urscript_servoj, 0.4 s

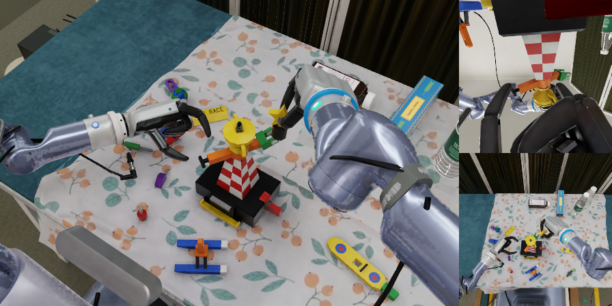R joints 52 -67 62 -111 43 45 -98, 438 -58 255, -25 66 -71, 95 32 -4, 10, tips -35 79 126, -35 113 132, -33 84 80, -50 84 71, -68 90 65. L joints -32 -98 -12 -69 91 55 -45, 408 92 104, -7 -99 10, 100 -6 7, 56, tips 47 52 130, 50 128 138, 39 83 80, 54 84 68, 70 91 59. Camera 9 -247 822, 48 32 -82, 55 -83 0
servoj([0.9040, -1.1759, 1.0786, -1.9302, 0.7467, 0.7901, -1.7124]) # right
rq_move(230) # right
set_thumb([-0.035, 0.079, 0.126]) # right
set_index([-0.035, 0.113, 0.132]) # right
set_middle([-0.033, 0.084, 0.080]) # right
set_ring([-0.050, 0.084, 0.071]) # right
set_little([-0.068, 0.090, 0.065]) # right
servoj([-0.5668, -1.7021, -0.2144, -1.2115, 1.5954, 0.9555, -0.7837]) # left
rq_move(110) # left
set_thumb([0.047, 0.052, 0.130]) # left
set_index([0.050, 0.128, 0.138]) # left
set_middle([0.039, 0.083, 0.080]) # left
set_ring([0.054, 0.084, 0.068]) # left
set_little([0.070, 0.091, 0.059]) # left

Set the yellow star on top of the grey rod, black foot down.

servoj([0.9874, -1.1593, 1.0884, -1.9324, 0.8101, 0.7757, -1.7379]) # right
rq_move(255) # right
set_thumb([-0.035, 0.078, 0.126]) # right
servoj([-0.5961, -1.7886, -0.2263, -1.1336, 1.5833, 0.9561, -0.8481]) # left
rq_move(92) # left
